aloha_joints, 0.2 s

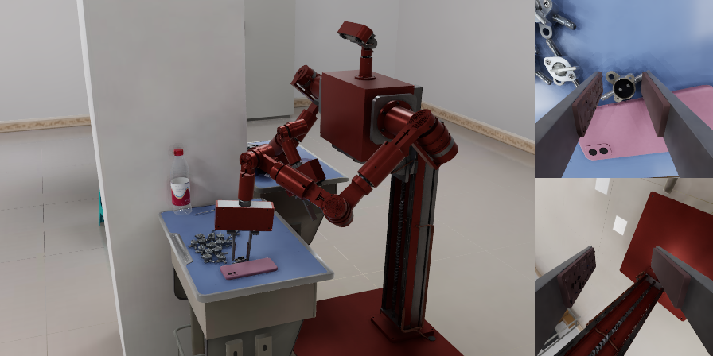R joints 130 -95 23 113 56 -91 -107, 152 12 31, -22 54 -81, 31 -75 -59, 53. L joints -137 -90 142 -81 -38 102 47, 483 189 21, 6 -11 -99, -97 23 -8, 35. Camera 943 1677 830, -32 -88 -34, -94 34 0
[-2.386, -1.569, 2.487, -1.405, -0.668, 1.780, 0.825, 0.38, 2.260, -1.654, 0.397, 1.968, 0.973, -1.593, -1.875, 0.56]

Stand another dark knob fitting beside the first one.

[-2.386, -1.569, 2.487, -1.405, -0.668, 1.780, 0.825, 0.37, 2.260, -1.654, 0.397, 1.968, 0.973, -1.593, -1.875, 0.56]
